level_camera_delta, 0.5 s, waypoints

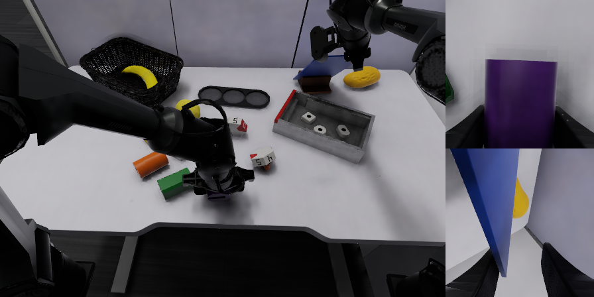R 337 360 613, 48 71 52, -3 -58 82, 35. L -15 519 310, -4 97 25, 100 1 9, 50. Camera 536, -1 77 63, 100 1 0

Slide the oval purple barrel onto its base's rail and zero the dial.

R463476451495504518501 L515469495501519490459
